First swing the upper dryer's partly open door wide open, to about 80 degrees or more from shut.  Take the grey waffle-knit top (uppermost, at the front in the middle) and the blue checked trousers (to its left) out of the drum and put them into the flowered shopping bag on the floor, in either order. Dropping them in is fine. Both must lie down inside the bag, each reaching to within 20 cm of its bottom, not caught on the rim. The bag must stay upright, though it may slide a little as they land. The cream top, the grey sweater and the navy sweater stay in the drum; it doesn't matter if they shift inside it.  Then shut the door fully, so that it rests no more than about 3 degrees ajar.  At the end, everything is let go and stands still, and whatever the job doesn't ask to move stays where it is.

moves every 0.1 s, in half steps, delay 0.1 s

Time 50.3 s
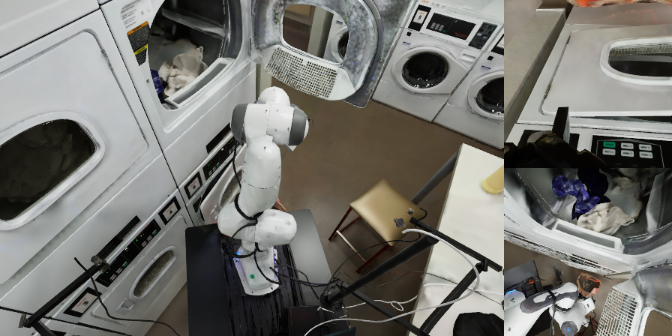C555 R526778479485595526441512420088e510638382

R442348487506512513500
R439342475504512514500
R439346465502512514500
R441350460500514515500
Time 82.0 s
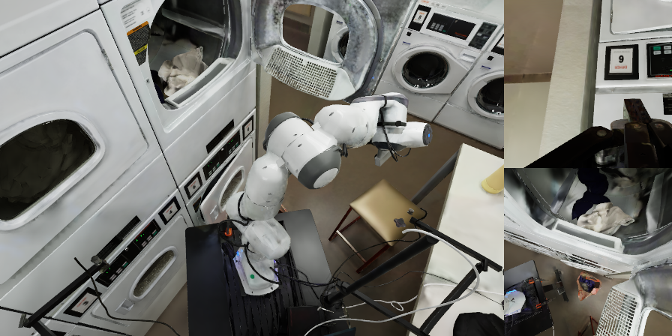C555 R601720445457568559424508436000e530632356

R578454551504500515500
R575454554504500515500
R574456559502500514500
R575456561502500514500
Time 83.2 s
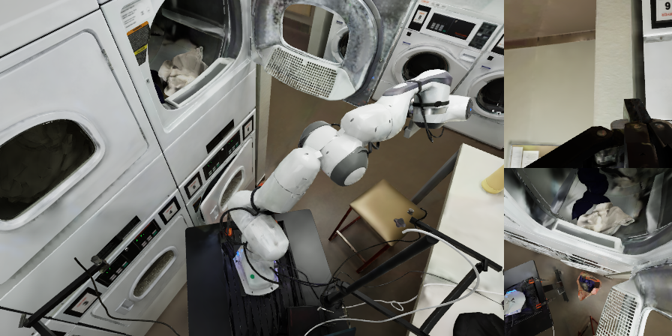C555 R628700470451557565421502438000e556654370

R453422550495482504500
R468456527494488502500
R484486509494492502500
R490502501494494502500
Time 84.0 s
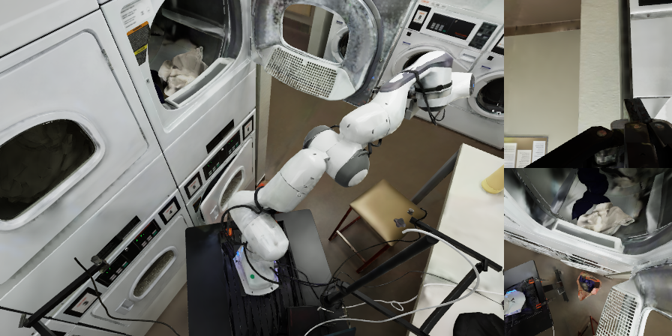C555 R622688478444556561427500432000e561663374

hold
hold
R501504498
R501506498
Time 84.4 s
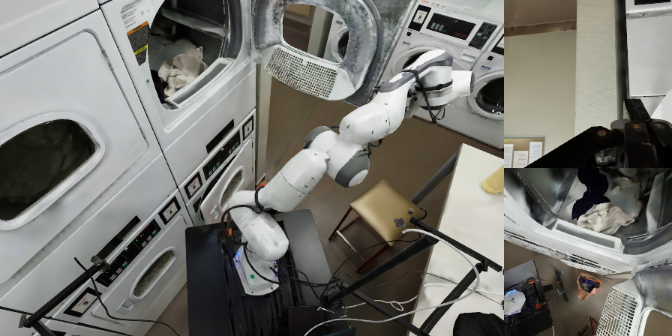C555 R621688478443557560427500431000e561664375

R499504498
hold
hold
hold
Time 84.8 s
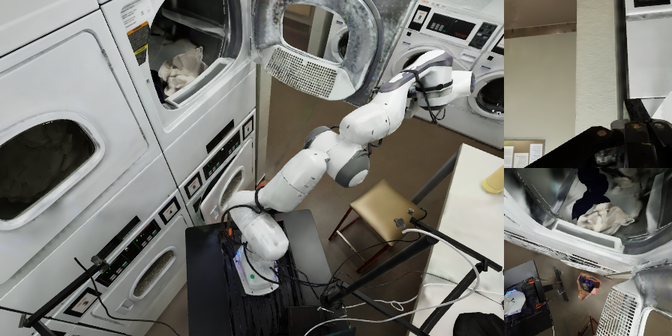C555 R622688478444557560427500431000e561664375

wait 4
R489500484
R479498470
R466498458
R457496449
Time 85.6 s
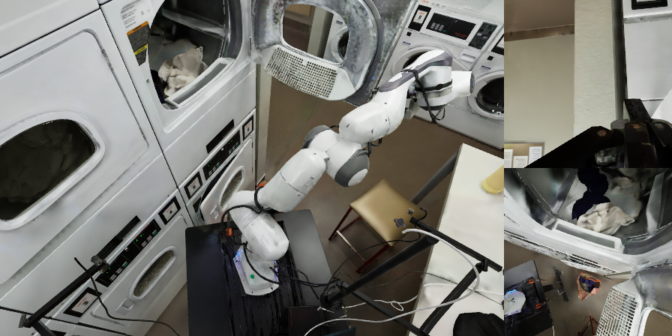C555 R621689477443558559427499431000e560662374

R450496447
R447498448503504497500
R434502441
R423504432503504497500
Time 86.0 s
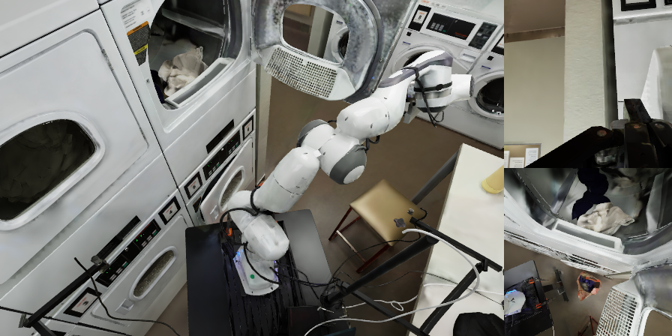C555 R617688470444558559427499431000e553652370

R425504437
R417504431502502499500
R413504430502504499500
R408506428
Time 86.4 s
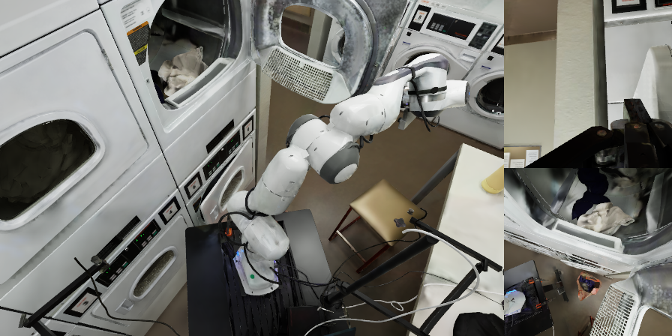C555 R609688461445559559426498433000e542640363

R402506423501504498500
R398506422
R396506423
R395506425503500495500
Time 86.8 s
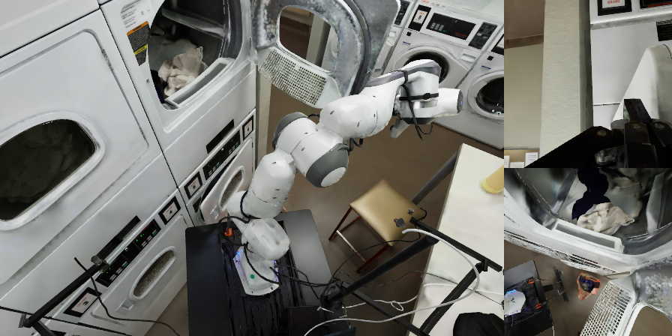C555 R598688450446560559425497434000e531632355

R395506427502500493500
R396506431502500493500
R395506433502498493500
R393506436500496494500
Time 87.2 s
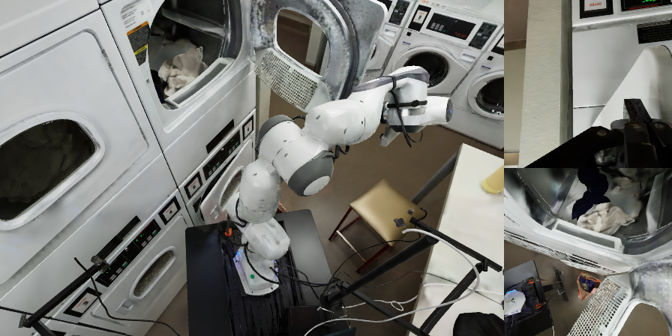C555 R586688441446561558426498433000e519627346

R394506440500494494500
R395506443500492492500
R395506448502492491500
R395506450502492491500
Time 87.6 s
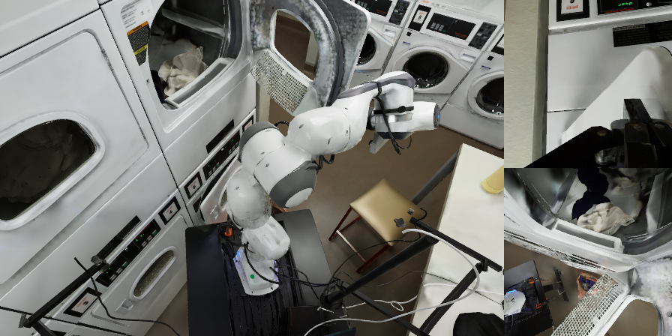C555 R573688432444563555428497431000e508624338

R394506454502490491500
R391506457502490491500
R391506459500490492500
R390506461499490490500
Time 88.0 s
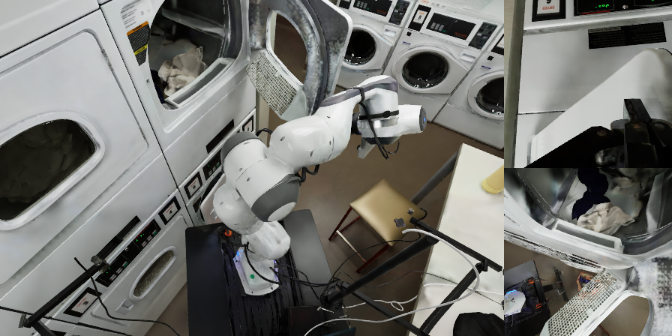C555 R560688426443564552431498427000e498624330

R389506464499490490500
R387506464498490492500
R386506469498492492500
R384506469496492493500
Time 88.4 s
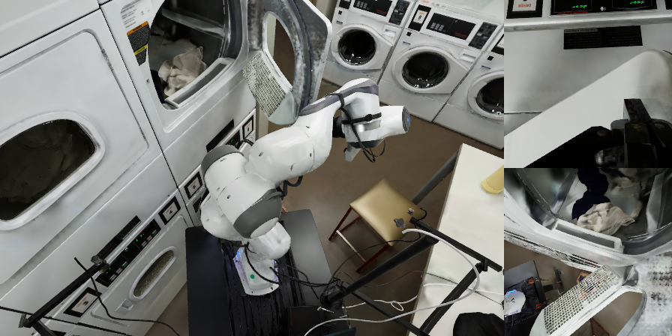C555 R547688421442566548436500424000e489626322

R384506471496492493500
R385506473496492493500
R384506476496492493500
R385506475494492493500
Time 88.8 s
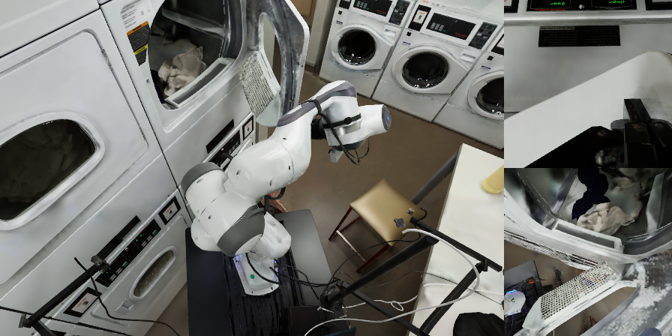C555 R531688417441568544440500420000e479631313

R385506480494492493500
R385506481494494493500
R386506483496494493500
R385504488496496495500
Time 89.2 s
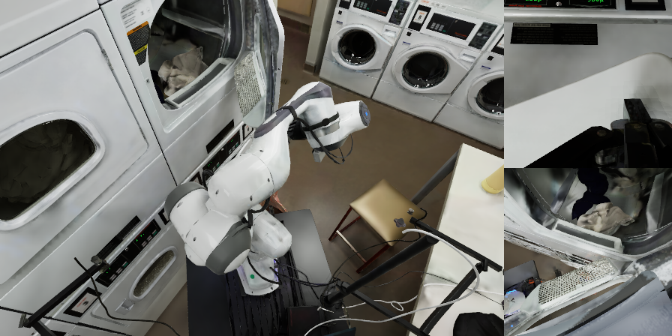C555 R518688415442571539444500417000e472636306

R384504492497496497500
R384502499499498496500
R385502502
R386502506499500498500
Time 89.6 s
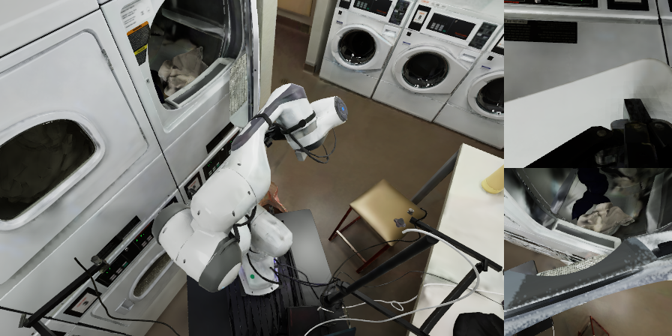C555 R503688414443574535448500415000e467643298

R389502510
R390502513499504498500
R391502519
R392502521501506498500
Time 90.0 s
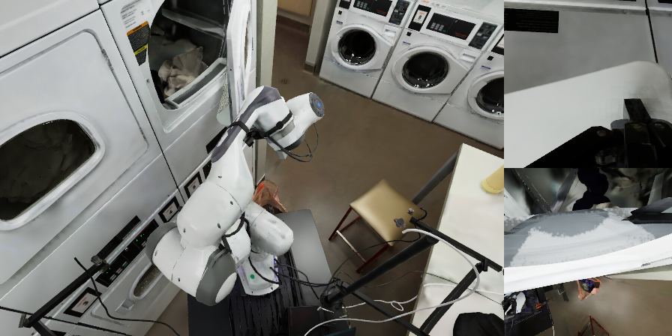C555 R486688414443575532449499414000e463650291

R393502525501506498500
R394502529501506498500
R396502530502506499500
R397502534502508499500
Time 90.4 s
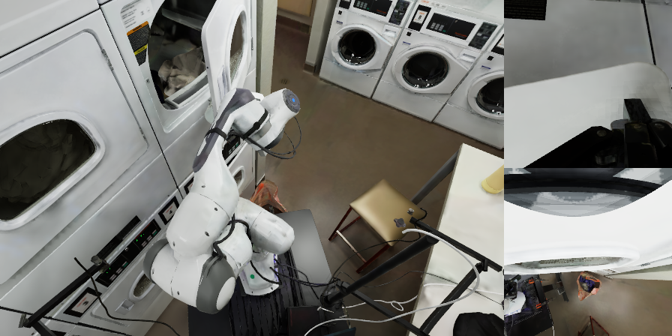C555 R471688416445577532449499414000e462655287

R398502538502508499500
R399502540502508499500
R398500544502506501500
R397496547502506501500
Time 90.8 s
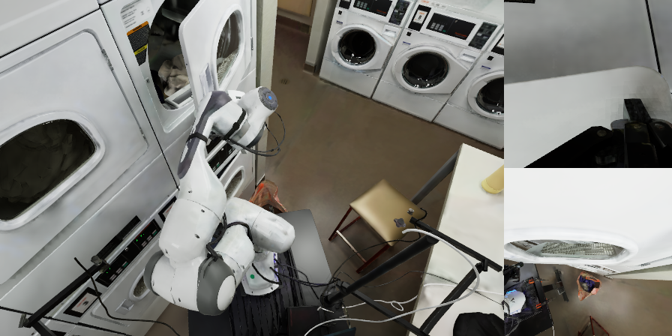C555 R459689419446577533448500415000e462657284

R397494549502506501500
R396494551501506502500
R393492556499506504500
R399492554499504504500
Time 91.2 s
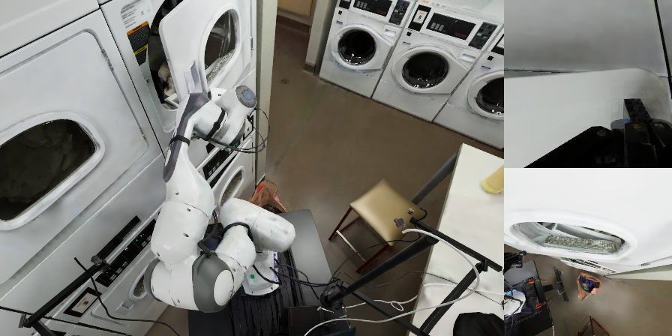C555 R446690424448578535446502416000e461658284

R403492555499504504500
R411492553498502507500
R420494549498502507500
R439494542498502507500
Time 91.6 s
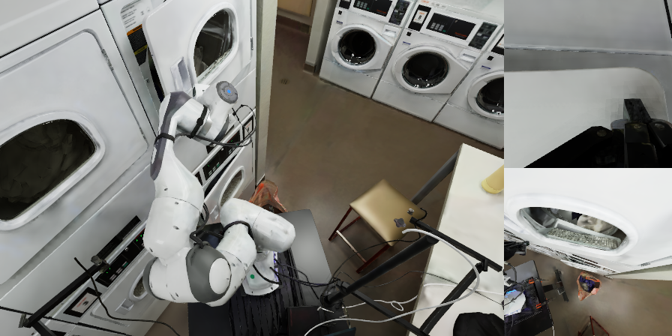C555 R434689429449578536445502416000e460656287

R448494539498502507500
R455494539500502506500
R457494539
R459494538
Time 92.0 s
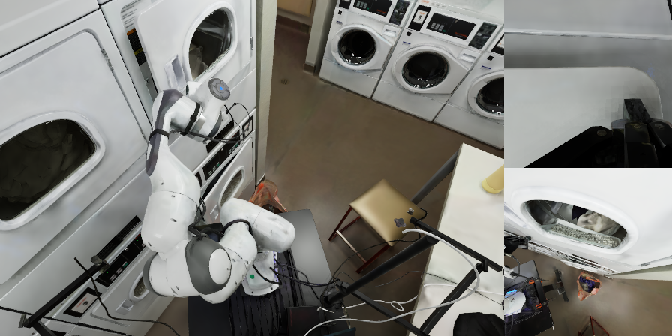C555 R428689431448578535446501416000e461654289

R461494538
R464494537
R464494535
R464494535
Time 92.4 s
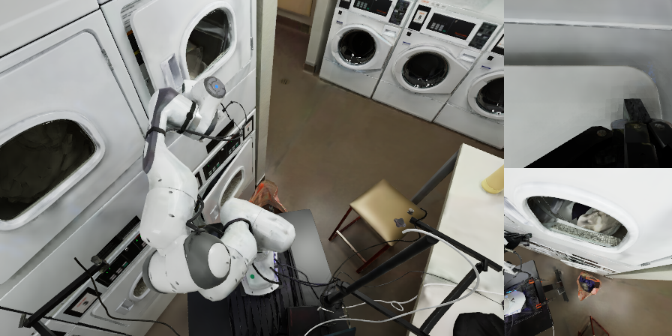C555 R425689433448578535446501416000e460652291

R470494533
R475496530
R478496527
R482496526
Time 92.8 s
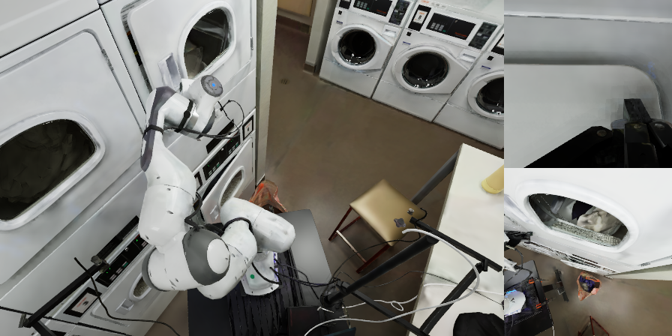C555 R424689434447578535446501416000e460652292

R482496526
R482496524
R485496521
R490498515
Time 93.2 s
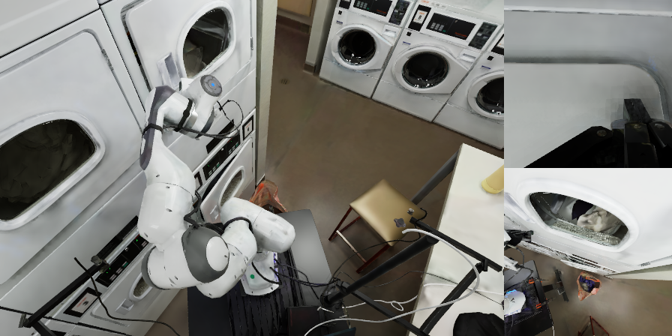C555 R422689436447577536445501416000e460651293

R496498509
hold
hold
R501500496
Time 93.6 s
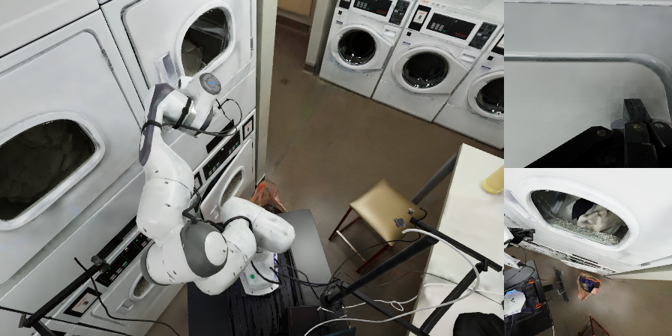C555 R421689438446576536445500417000e459650295

R501500496
R501500496
R501500496
R501500496
R501500496
R501500496
R501500496
R520484482499502498500
R540468471
R564448454496504495500
R583440438494504493500
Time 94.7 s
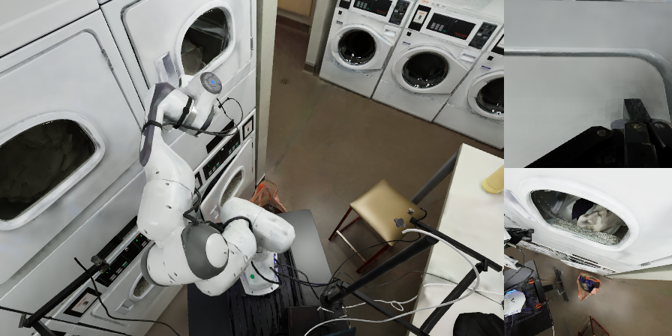C555 R424684436447576537444501417000e460651293

R591436430494504493540
R594436427494506493540
R568462444495504495540
R543484461495502495540
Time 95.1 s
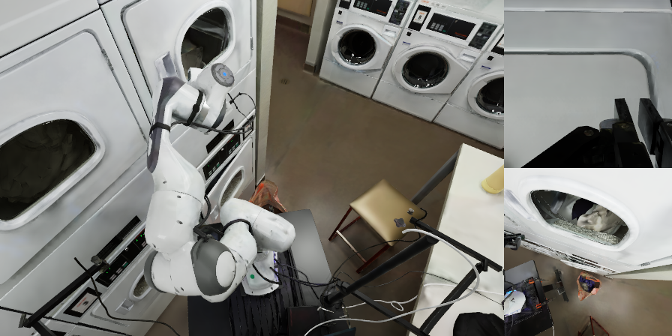C555 R436673428449577538442501419022e463653289

R522506475495500495540
R514516484495500495540
R515516486495500495540
R515516486495500495539
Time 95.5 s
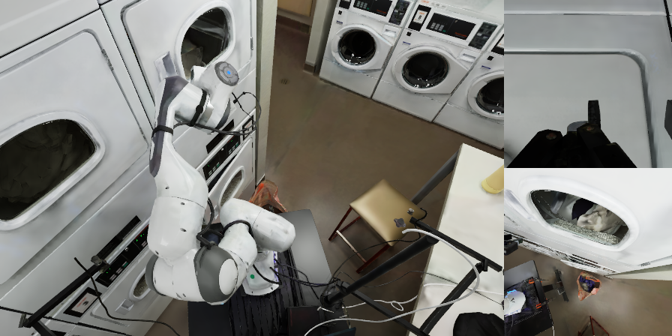C555 R437672427449577538442501419054e463654287

R511512489495500497530
R508506492498500499520
R505502495498500501511
R503498497
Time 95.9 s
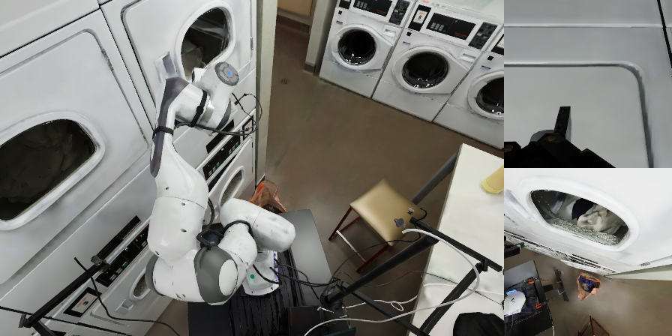C555 R439674426450579536442500419088e463654287

hold
hold
hold
hold
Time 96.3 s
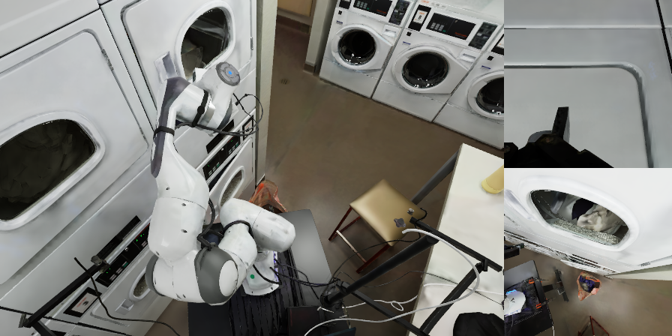C555 R439674425450579536442500419088e463654287

hold
hold
hold
hold
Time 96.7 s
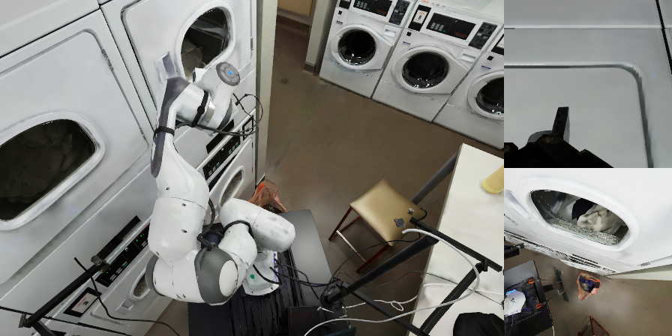C555 R439674425450579536442500419088e464654287

hold
hold
hold
hold
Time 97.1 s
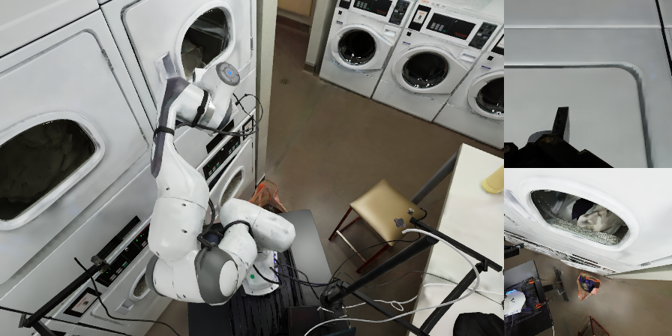C555 R439674425450579536442500419088e464654287

hold
hold
hold
hold
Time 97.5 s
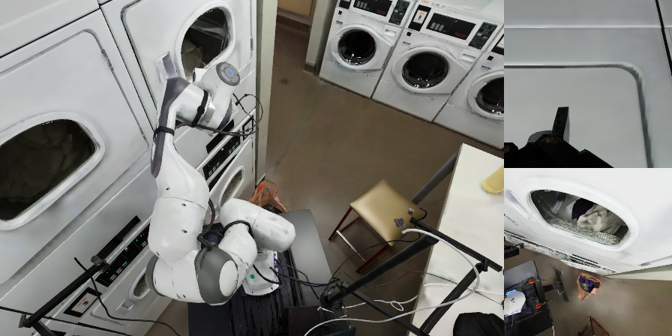C555 R439674425450579536442500419088e464654287

done
